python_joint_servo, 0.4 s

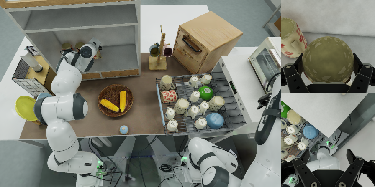R joints -34 -46 -10 -115 -9 69 4, 137 -585 431, -1 0 -100, -73 -68 1, 88. L joints -10 23 7 -99 28 169 -37, 823 348 216, 75 13 -65, 16 -99 -1, 80. Camera -89 18 1090, 49 -2 -87, -5 -100 0
right.servo_j([-0.589, -0.809, -0.183, -2.012, -0.154, 1.200, 0.067])
right.gripper.move(0.088)
left.servo_j([-0.167, 0.401, 0.116, -1.725, 0.495, 2.951, -0.651])
left.gripper.move(0.080)

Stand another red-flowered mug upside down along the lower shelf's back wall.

left.servo_j([-0.062, 0.635, 0.022, -1.424, 0.391, 2.904, -0.521])
left.gripper.move(0.039)
